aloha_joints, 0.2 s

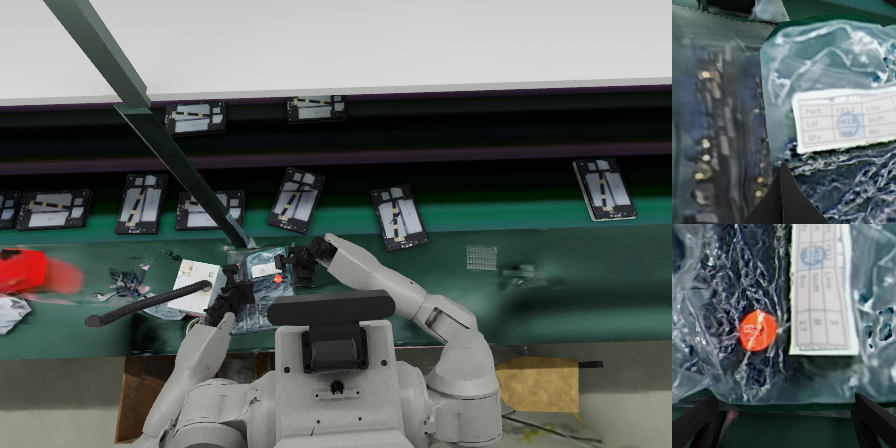R joints -21 -21 55 99 18 -39 62, 405 135 41, -8 58 -81, 99 13 -1, 80. L joints -35 40 -2 -123 61 35 -21, 375 279 39, 62 -21 -75, -3 -97 25, 0. Camera 54 -10 1296, 38 -1 -93, -7 -100 -2
[-0.615, 0.690, -0.031, -2.149, 1.065, 0.615, -0.368, 0.00, -0.367, -0.365, 0.962, 1.723, 0.306, -0.677, 1.086, 0.89]

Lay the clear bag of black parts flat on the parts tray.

[-0.629, 0.712, 0.029, -2.233, 1.149, 0.672, -0.453, 0.14, -0.376, -0.410, 0.923, 1.813, 0.286, -0.737, 1.125, 0.90]
